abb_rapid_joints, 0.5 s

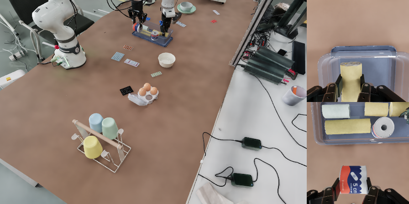R joints 1 -3 54 -138 3 136 -34, 268 -133 158, 0 0 -100, 100 -4 0, 50. L joints -33 37 -20 -103 18 136 -59, 417 28 50, 0 0 -100, -4 -100 0, 34. Camera 884 -1138 848, -24 54 -81, 89 46 4
T_ROB_R: MoveAbsJ [1.0,-2.9,54.4,-138.4,2.9,136.4,-33.7], vmax, fine, tool0;
T_ROB_R: g_MoveTo 49.8;
T_ROB_L: MoveAbsJ [-32.5,36.6,-19.8,-103.2,17.9,136.4,-58.9], vmax, fine, tool0;
T_ROB_L: g_MoveTo 33.8;

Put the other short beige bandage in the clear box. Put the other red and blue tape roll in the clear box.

T_ROB_R: g_MoveTo 10.0;
T_ROB_L: g_MoveTo 48.8;
